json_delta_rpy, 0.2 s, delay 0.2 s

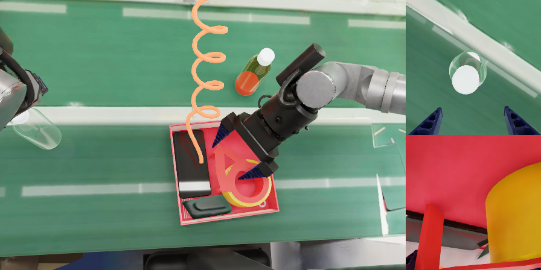R 262 20 57, -33 45 -83, -80 -60 0, 94. L 323 419 256, 23 16 -96, 57 -82 0, 59. Camera 146 200 833, 22 -15 -96, -4 -99 14

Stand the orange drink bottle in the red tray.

{"right": {"position": {"x": 0.1, "y": -0.2, "z": 31.0}, "rotation": {"roll": -1.8, "pitch": -0.9, "yaw": -0.4}, "grip": 0.82}, "left": {"grip": 0.58}}
